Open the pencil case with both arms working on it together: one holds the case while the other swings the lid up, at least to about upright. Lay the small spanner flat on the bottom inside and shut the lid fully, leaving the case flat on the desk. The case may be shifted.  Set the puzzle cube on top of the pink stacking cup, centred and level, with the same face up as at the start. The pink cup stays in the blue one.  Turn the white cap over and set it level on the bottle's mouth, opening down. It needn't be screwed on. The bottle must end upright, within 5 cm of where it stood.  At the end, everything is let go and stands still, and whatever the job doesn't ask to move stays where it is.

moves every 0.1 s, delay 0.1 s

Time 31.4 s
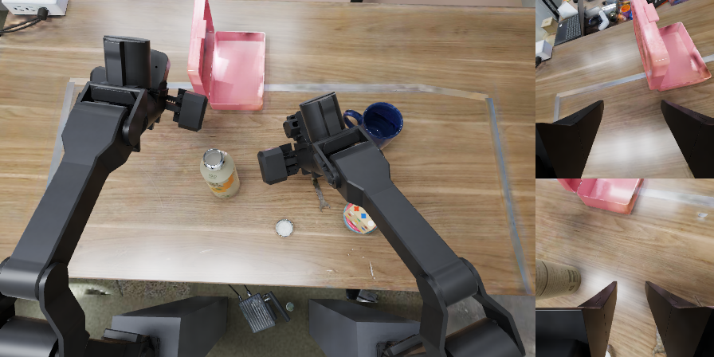C574 R513672313470588537592516536032 L448649338496576565596521482066

R544527463492487480500
R528515478495492488500
R509504493499497496500
R500498501
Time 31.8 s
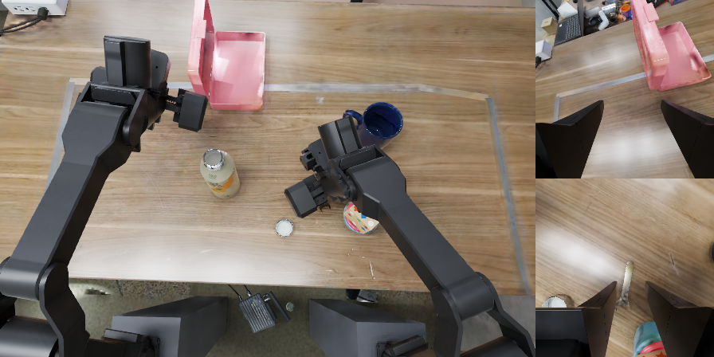C574 R527680302486596526588500548032 L448649338496576565596521481066

hold
hold
hold
R499513502499505500500
R497525504498509499500
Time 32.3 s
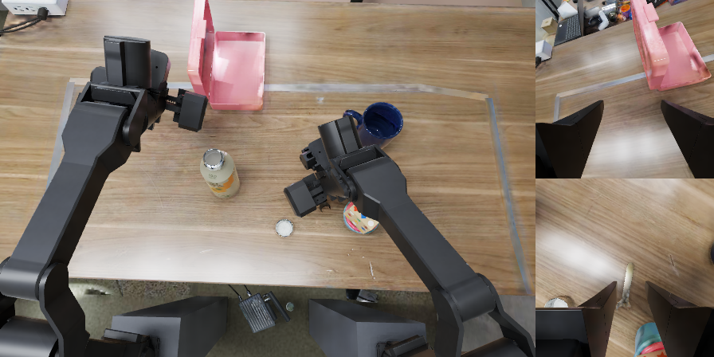C574 R527680302486595526588500547032 L448649338496576565596521481066

R498528503497509499500
R499524502498505499500
R500516501
R500511500
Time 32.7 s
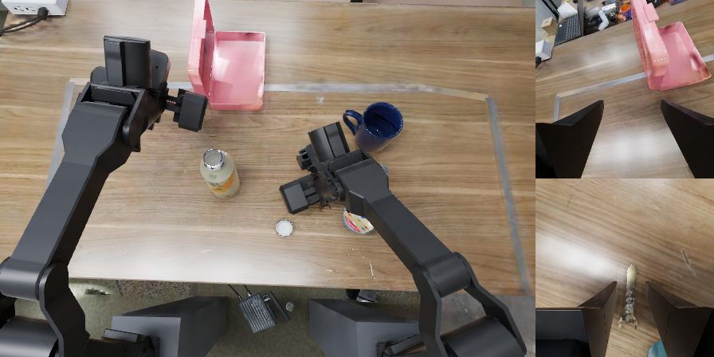C574 R526690303489596525592501539032 L448649338496576565596521481066

R500507500
R501505500
R500504499500500500494
R500503499500501500494
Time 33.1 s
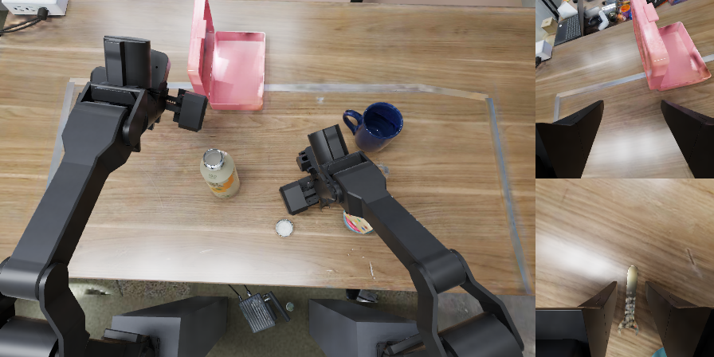C574 R526691303489596526592500539031 L448649338496576565596521481066

R500503499499500500488
R501502499499500500488
R499502498499500500489
R500502499499500500494
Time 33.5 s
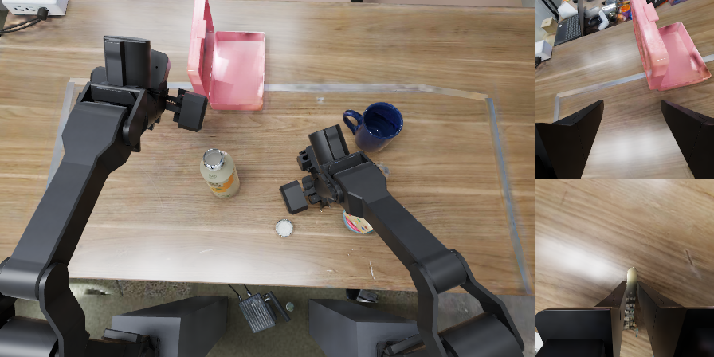C574 R526691304489596526593500538012 L448649338496576565596521481066

R500502499499500499495
R500503499499500499494
R500502499500500500495
R500502499500500500495
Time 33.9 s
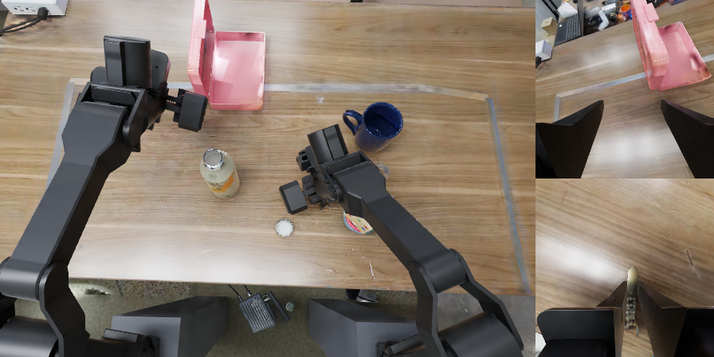C574 R526691304489596526592500538010 L448649338496576565596521481066

R501503498499500500504
R501502499
R501502499
R501502499
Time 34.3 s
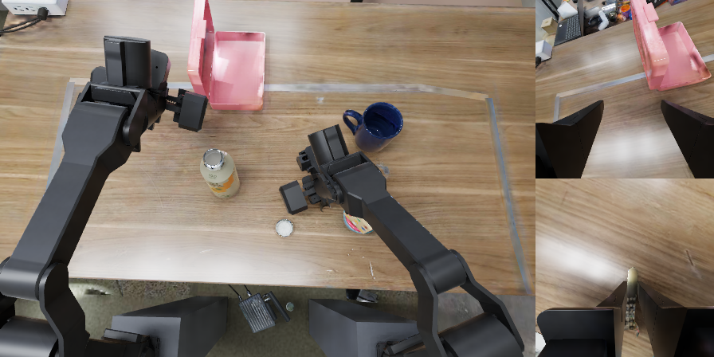C574 R526691304489596526593500538010 L448649338496576565596521481066

R500502499
R499490502
R497478506
R488471525501501502500
R479470540503502504500
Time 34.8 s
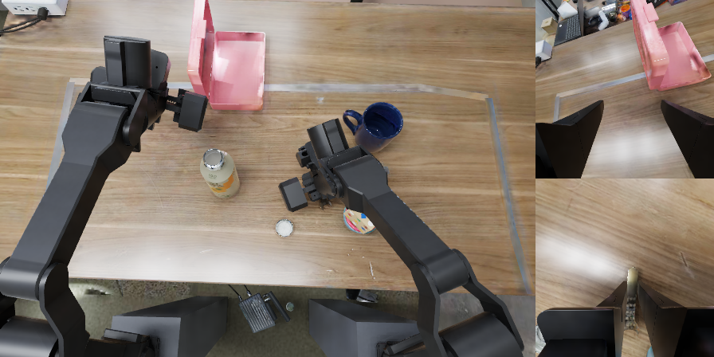C574 R525687306489596525593501538010 L448649338496576565596521481066

R474470550505503505500
R472472550506503506500
R470475552510501507500
R469478552512500508500
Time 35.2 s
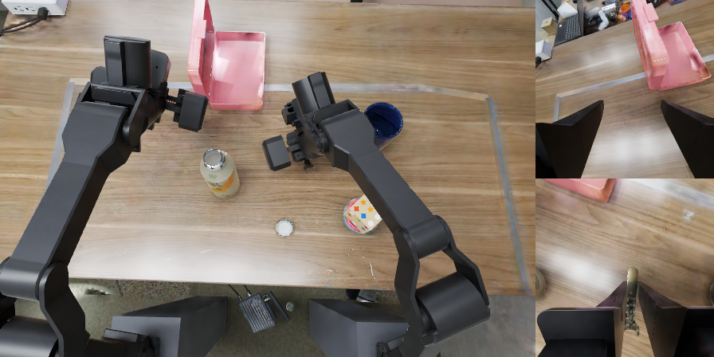C574 R515676325483593532594505535010 L448649338496576565596521481066

R467479552516499510500
R466480551518498511500
R464481551520497511500
R464482551521497511500
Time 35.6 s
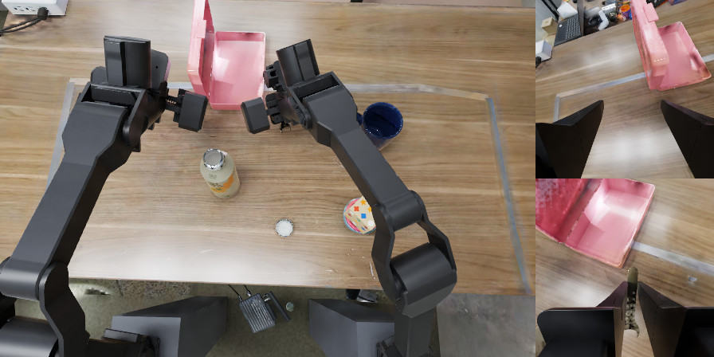C574 R503669346471581551592509538010 L448649338496576565596521481066

R462489550521495509500
R461494550520494508500
R462516535513492499500
R465536521507490492500
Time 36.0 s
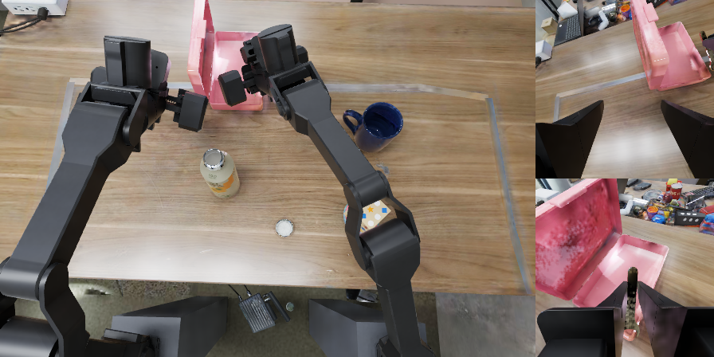C574 R488667365459561568588508547010 L448649338496576565596521481066

R479528508503493492500
R494510502501498497500
R502497501
R500496501
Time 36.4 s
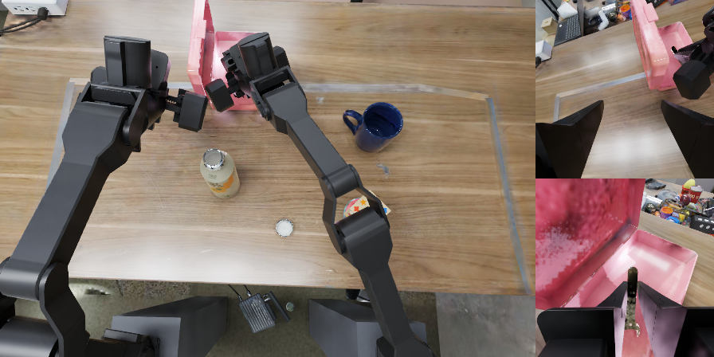C574 R480677368458562566584499554009 L448649338496576565596521481066

hold
hold
hold
hold
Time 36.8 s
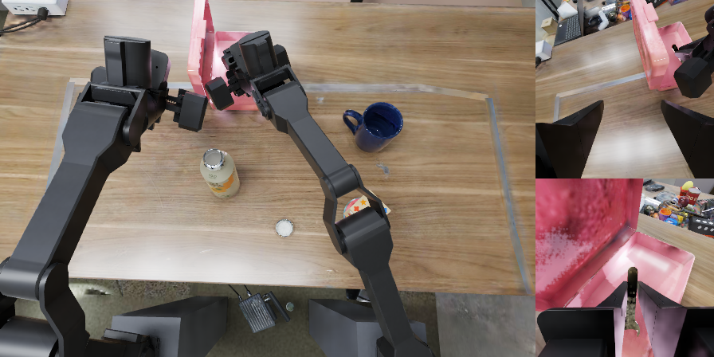C574 R480676369458561567584499554009 L448649338496576565596521481066

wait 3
R500511501499499500500
R499523502
R499524502
R498518502
R498513502
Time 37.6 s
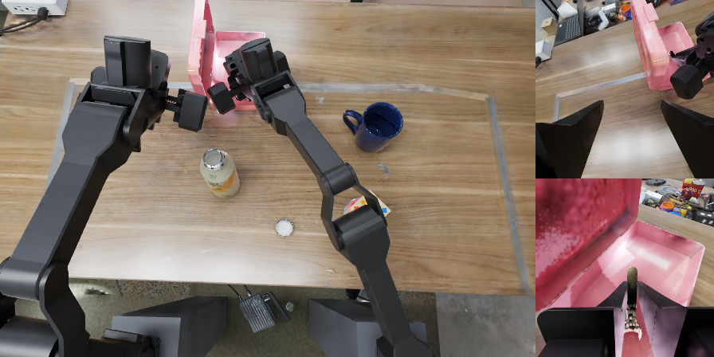C574 R480682370458562566584500554009 L448649338496576565596521481066

R499514502
R498514501
R498513501
R500509501500499500514
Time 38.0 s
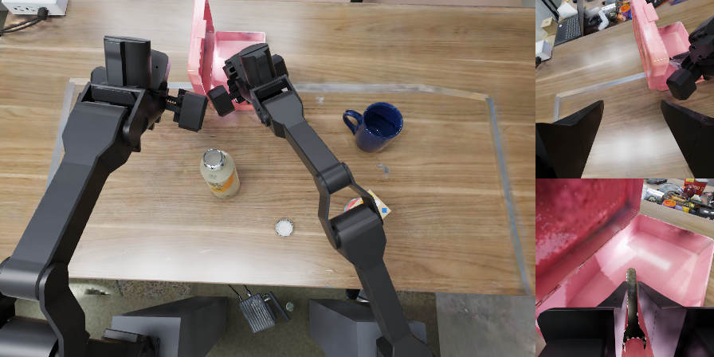C574 R480687370458562566584500554009 L448649338496576565596521481066

R500506500500499499513
R500502500500500500509
hold
R502488496
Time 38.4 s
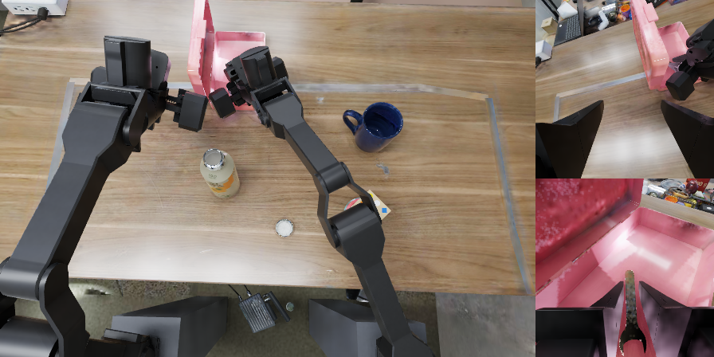C574 R480689370458562566584499555020 L448649338496576565596521481066

R504476492
R506469491
R506469491
R503483494
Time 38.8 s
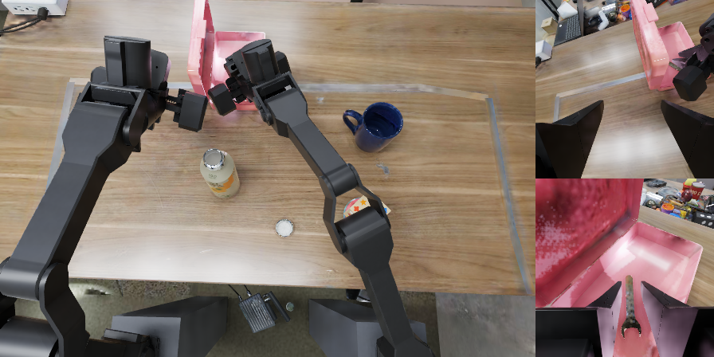C574 R481680368458562566584499554021 L448649338496576565596521481066

R500495498
R500502499
R501501500
hold
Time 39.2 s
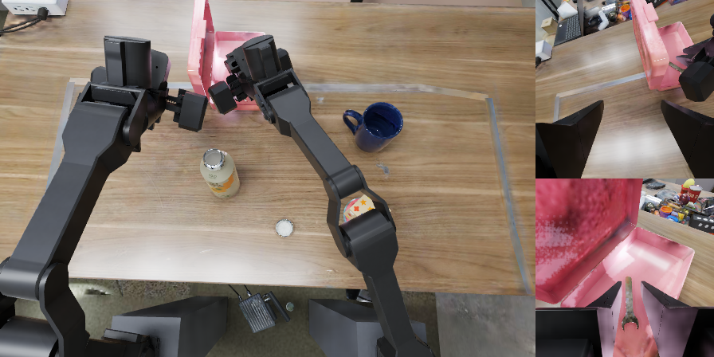C574 R482677367458562566584499554021 L448649338496576565596521481066

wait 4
R514496480494503506509 L500500499
R527493460489505511509 L500501500
R536491450486507514513
R535489449486508514506
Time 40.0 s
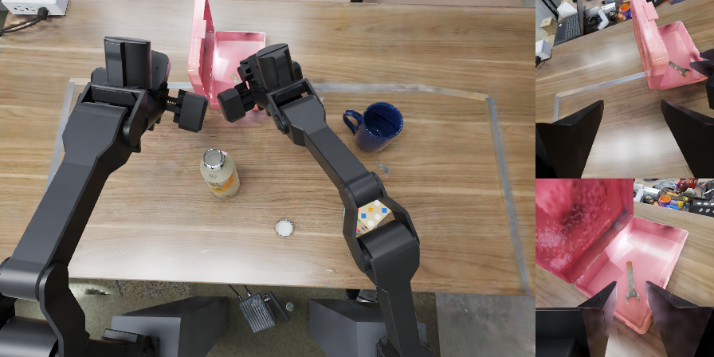C574 R489675357455564562586513549033 L448649338496576565596521481066

R530491445485510510512 L504508512496509502500
R526493443485511507506 L507516525493519505500
R520496440485512502510 L517521527496522509500
R516497439484512498500 L525523524502521511500
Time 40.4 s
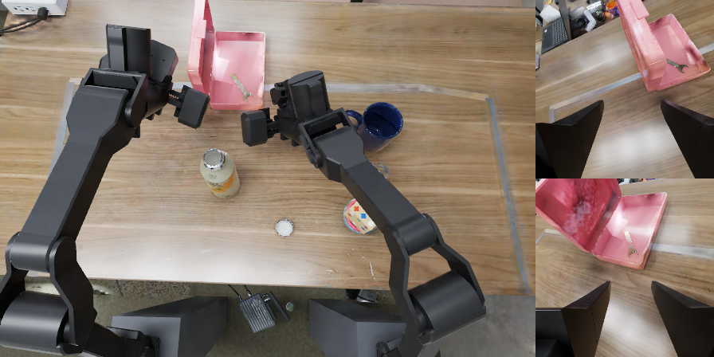C574 R500670335454569556589532532047 L450653343503579561591524465066

R512498438485512493507 L528516521506514513500
R509500437487511490500 L527509521507508513500
R506502437489508487506 L515502524505503508500
R506503437490506486500 L505499527502501502500
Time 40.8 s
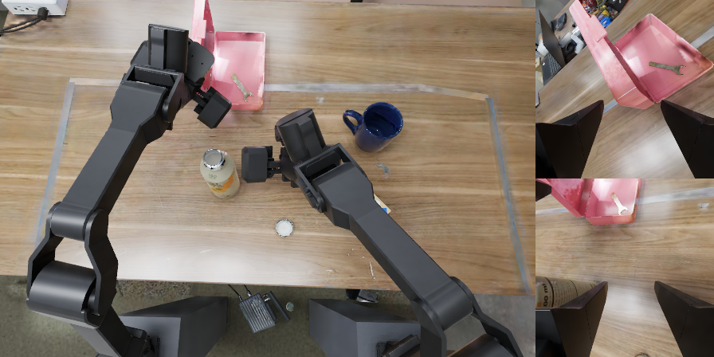C574 R504668310470583548595527512054 L460659352502575566578540452066

R507507436491504488506 L499500519500511510500
R509513437491504491500 L500503510501521521500
R514527447486507502500 L509503504501524523500
R517539454481510512500 L515502503501520520500
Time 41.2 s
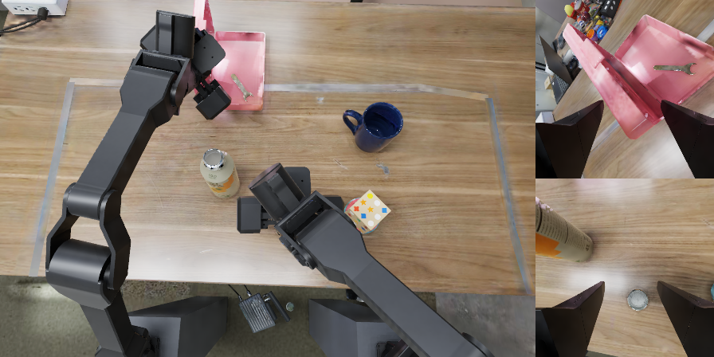C574 R506672285485592537599515503060 L461660359502575566559553439066

R511526475487507510500 L525501501502514514500
R503509491495502503500 L530501501502511511500
L534505500502507507500
L535505500503503504500
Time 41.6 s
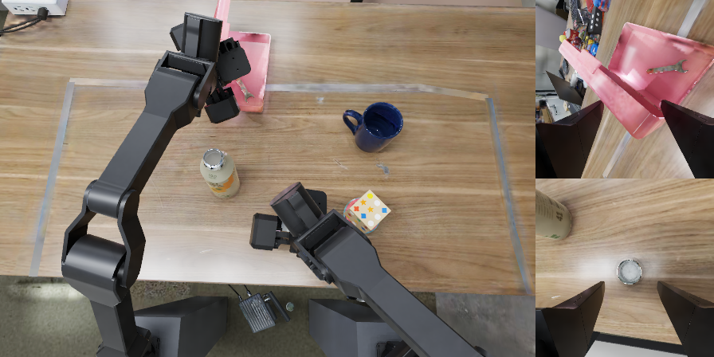C574 R510680276478594525597525492060 L471660359502573568534563431066

L533511498503501501500
L532515499502501501500
L527521499
L521523500502501501500
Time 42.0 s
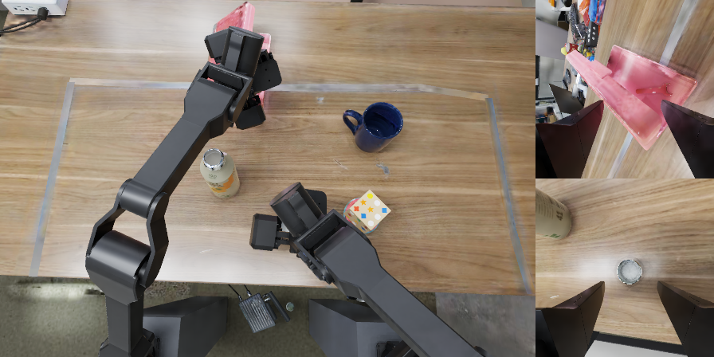C574 R510680276478594525597525492060 L485665358502571570530567432066

L515522499
L512520500
L506513491
L502507482
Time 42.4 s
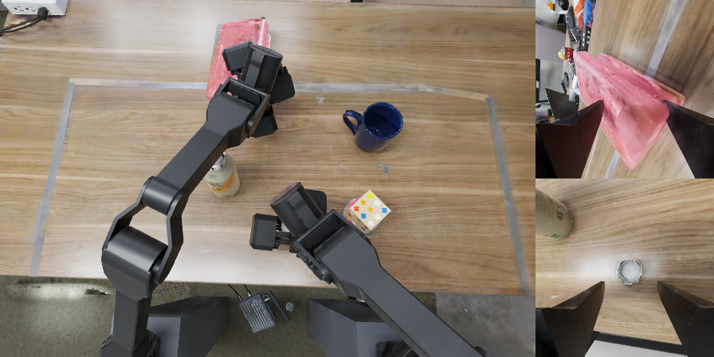C574 R510680276478594525597525492060 L490674357502570571529568433066

L500503477
L499502477
L490481480493492494500
L481460481485484488500
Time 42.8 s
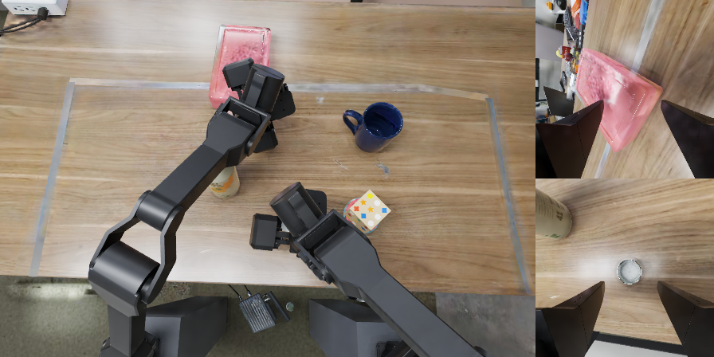C574 R510680276478594525597525492060 L490674349501571571530567432066

L474445481488481480500
L472447480495481477500
L471452481500483475495
L471452479502484474495
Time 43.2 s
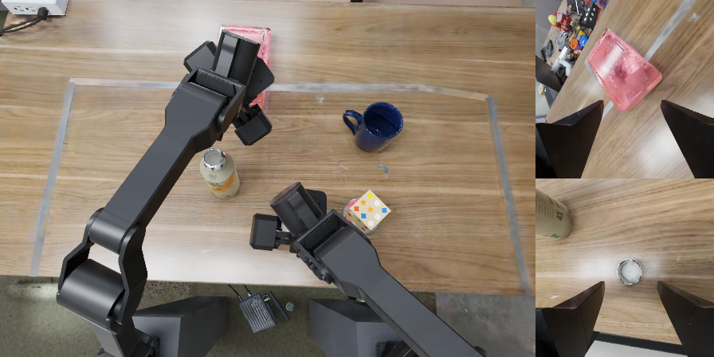C574 R510680276478594525597525492060 L480653342503578562562547437063

L470453477502486473500
L471453476503489474500
L482472485502494485500
L494492495500498495500
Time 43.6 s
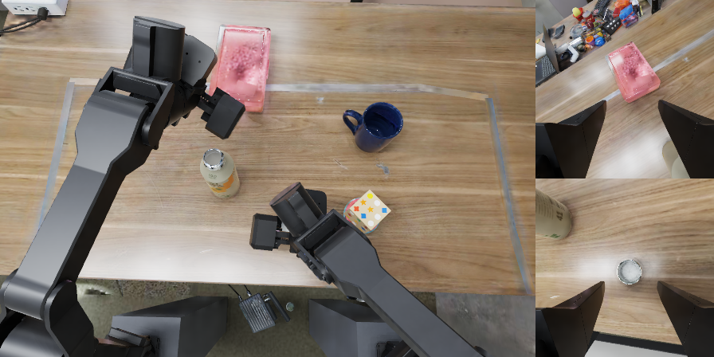C574 R510680276478594525597525492060 L469634334517573567586522453059

hold
hold
hold
hold
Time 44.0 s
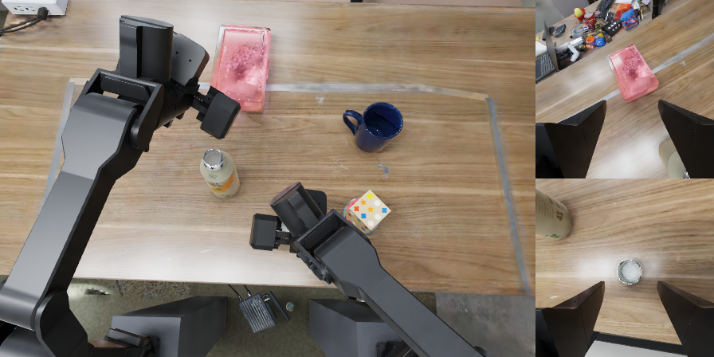C574 R510680276478594525597525492060 L468633333518573566586520454059

R498508503491500493500
R495516506482500485500
R494520506480500484500
R495523505483499485500
R497517504491499492500
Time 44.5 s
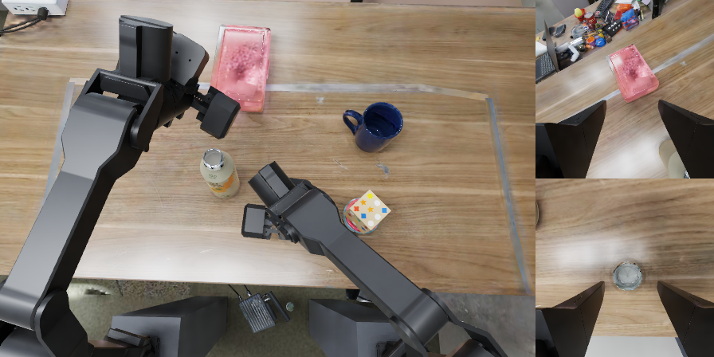C574 R508686278495600504599505489060 L468633333518573566586520454059

R499510501497500498500
R500506500
R499505500
R500503500500500500495
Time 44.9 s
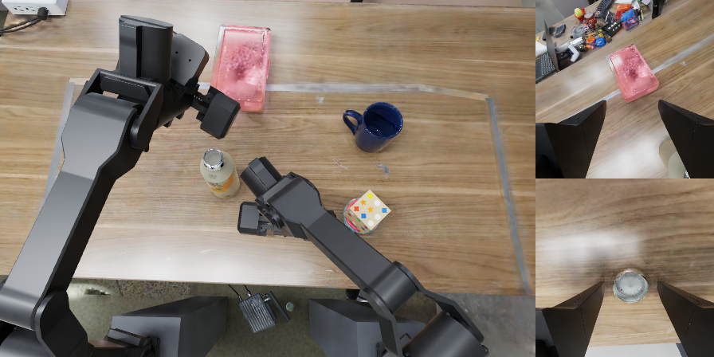C574 R508690279499600499599501490060 L468633333518573566586520454059

R500501500500500499495
R500500500500500500492
R499499500500500500492
R500500500500500500495
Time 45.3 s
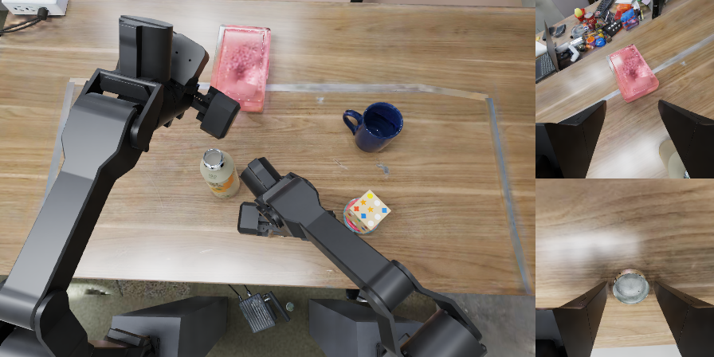C574 R508691279500600499599500490046 L468633333518573566586520454059

R500499500500500500492
R499500500500500500492
R500500500500500500492
R500500500500500500492
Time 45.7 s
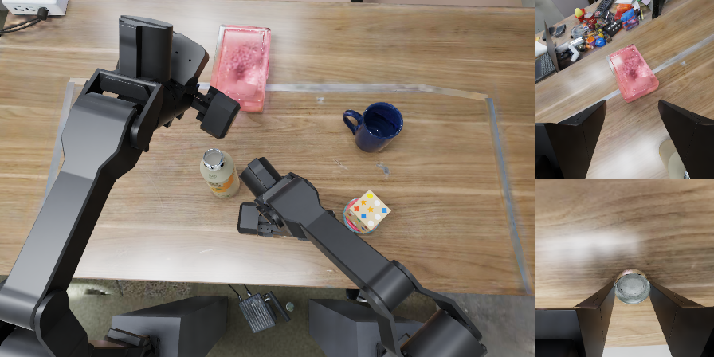C574 R508691278500600499599500490036 L468633333518573566586520454059

R500500500500500500495
R500500500500500500492
R500500500500500500495
R500484501503500502495
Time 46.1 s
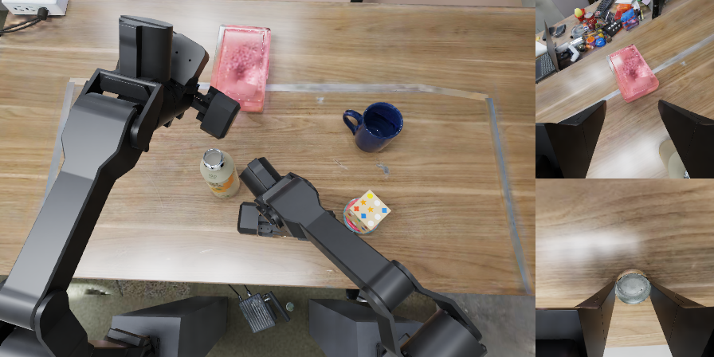C574 R508691278500600499599500490035 L468633333518572566586520454059

R501468502505501505506 L499501501
R504460505515502513500
R506460508524502519500
R507461510529502521500
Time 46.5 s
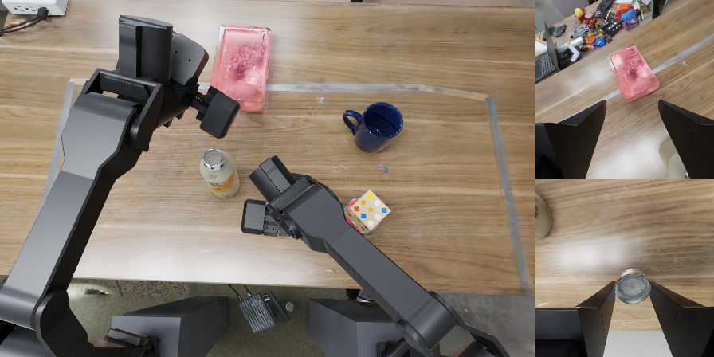C574 R509679280489599513599513489035 L468634333518572566586520454059

R507461510529503521500
R507462508528503522500
R507463508528503522500
R508463508528502521500 L520494482493497488500
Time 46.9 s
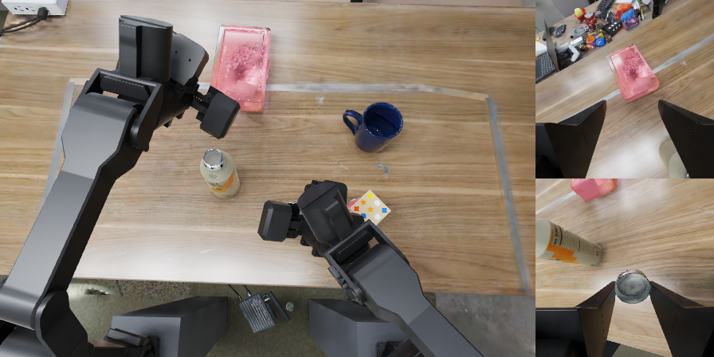C574 R512663284463578551590544497035 L468634333518573566586520454059

R508462507529502521500 L538488465486493475500
R509463506529502521500 L549484456480491470500
R508463506529502521500 L548484456479491472500
R508463506529502520500 L547484455476491475500
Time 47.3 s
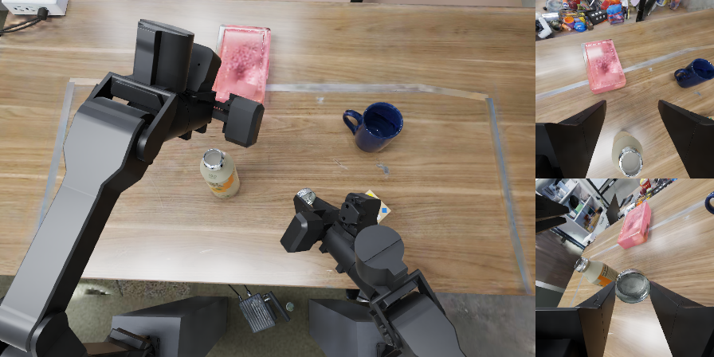C574 R515648287448538576574565518035 L482629320534577554592486463059

R509462506529502520500 L548485455474490477500
R509465506528502518500 L547484455472490479500
R509467505526502517500 L546485456471490481500
R508470504524501516500 L547484455469490484500
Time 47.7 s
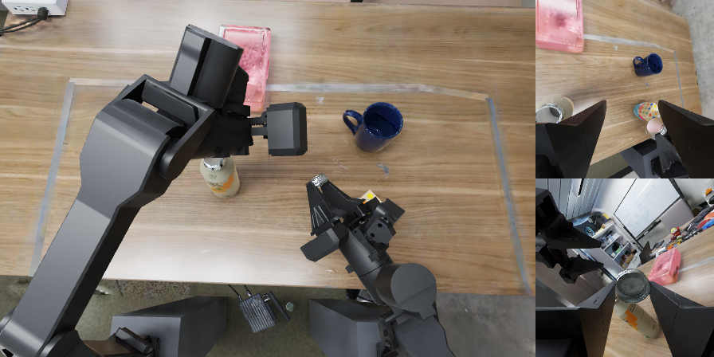C574 R518634290446491584556570544035 L501622303551580533586450489059

R508470504524500515500 L547484455467490487500
R505482502514500509500 L528490473480493493500
R501494500505500502500 L509496490494498497500
R499502501 L499501502
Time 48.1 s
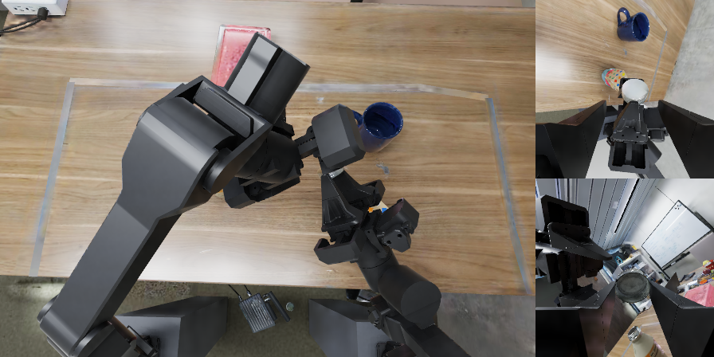C574 R520623291451460577545564562035 L516617288559580512578440518059

hold
hold
hold
hold
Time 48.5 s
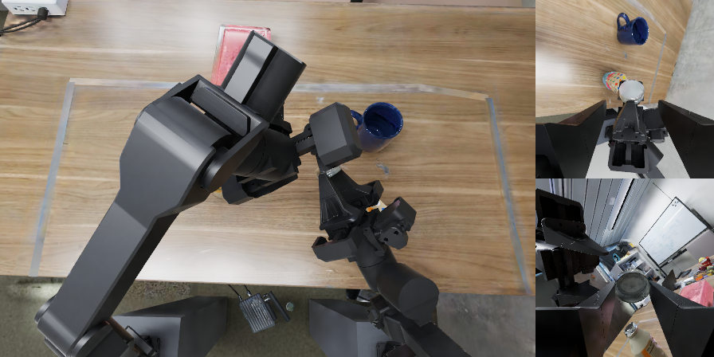C574 R520624291451461578546564561035 L515617289559580513578440517059

L509510503
L517519506
L518521506
L513517504
L506509502499499500495
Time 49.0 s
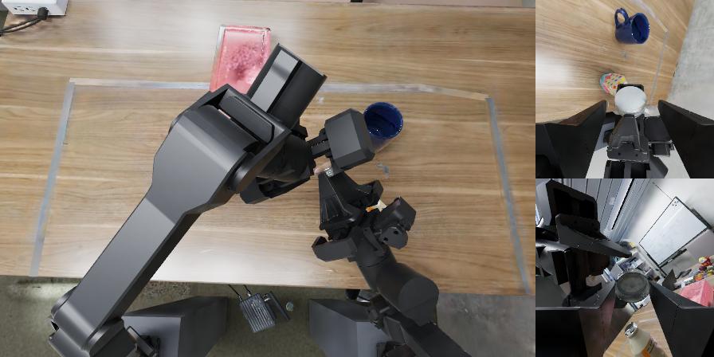C574 R520624291451461578546564561035 L521623291559580513578440517059

L502503501500499500495
L500500501500500500492
L500500501500500500492
L500499501500500500492
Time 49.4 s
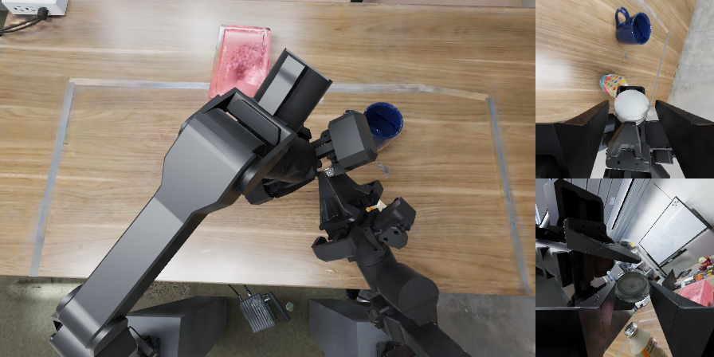C574 R520624292451461578546564561035 L522625291559580513578440517046

L500501500500500500492
L499500501500500500492
L499500500500500500492
L500499500500500500492
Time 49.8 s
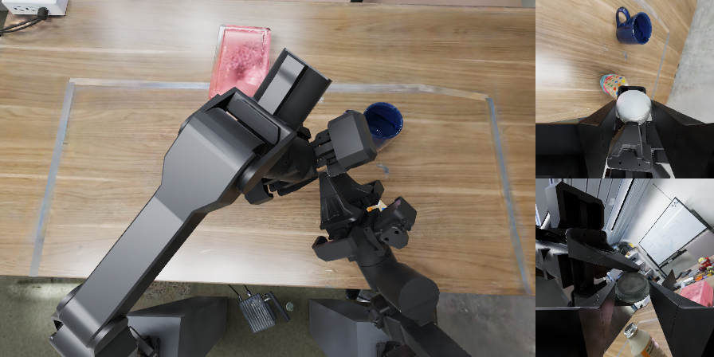C574 R520624292451461578546564561035 L522625291559580513578440518036

L501499500500500500495
L501500500500500500495
L500499500500500500506
hold
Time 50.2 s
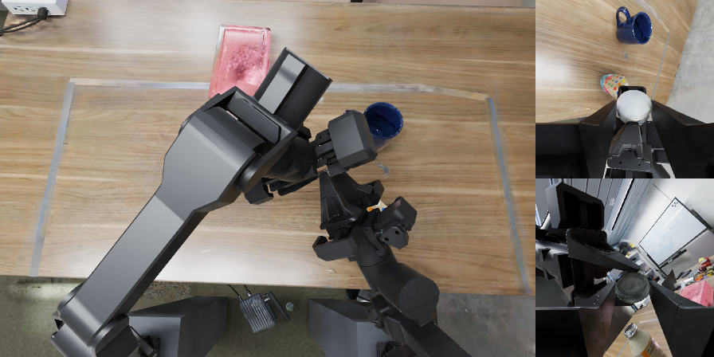C574 R521624292451461578546565561035 L522625291559580513578440518035

hold
hold
hold
hold
R500500500500500500526
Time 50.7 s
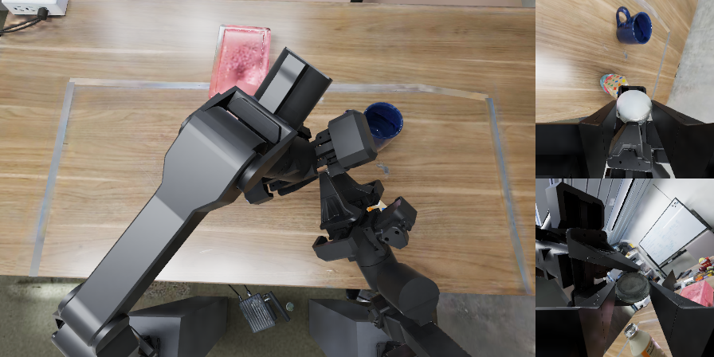C574 R520624292451461578546565561035 L522625291558580512578440518035

R500499500500500501526
R507505491495502498517
R516510482491504495500
R524511486490507491500 L477509500512503505500
